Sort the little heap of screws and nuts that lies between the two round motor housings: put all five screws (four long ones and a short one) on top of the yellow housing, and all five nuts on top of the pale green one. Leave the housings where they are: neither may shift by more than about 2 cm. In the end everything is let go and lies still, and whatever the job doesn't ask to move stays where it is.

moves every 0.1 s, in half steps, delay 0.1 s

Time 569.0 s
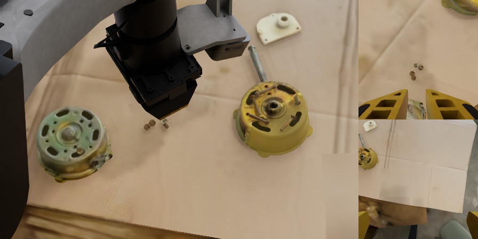C559 R568601320501589546600501498094 L482662355502600503559502419016

L468522499500462498500
L501544488496482500500
L512542483496494502500
L512538479494498501500
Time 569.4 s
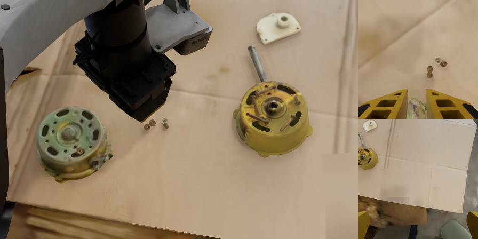C559 R568601320501589546600501498094 L479667355501600503570501428016

L506526483494498501500
L499514490
L499508492
L499506492
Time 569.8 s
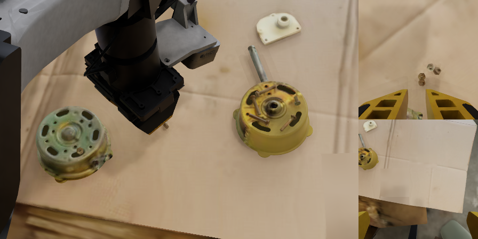C559 R568601320501589546600501498094 L480670354501600501569500428016

L499506492
L499508492
L499506492
L499506492
L499506492
L499506494
L499506492
L499506494
L499506494
L499506494
L499506494
L499506488496498502500
L498508482492498503500
L498512482492498503500
L499514486492498503500
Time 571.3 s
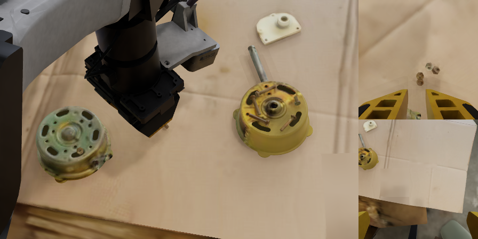C559 R568601320501589546600501498094 L479671353500600499570499428016

L502512496498498502500
L504512504
L504512504
L502514504
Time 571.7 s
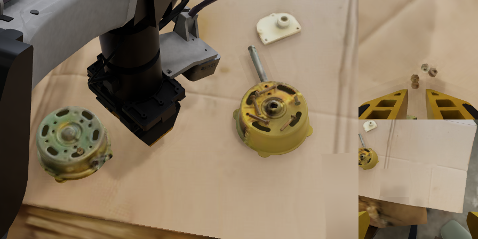C559 R568601320501589546600501498094 L479673351499600496570498428016

L502510504500498500500
L500508500
L502502502500500500495
L502494504502500498495
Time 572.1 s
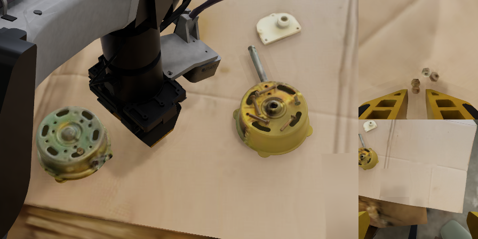C559 R568601320501589546600501498094 L479674352499600496570498429014

L502498502502498498494
L502500500500500500495
L502500500500500500495
L502500502500498500495
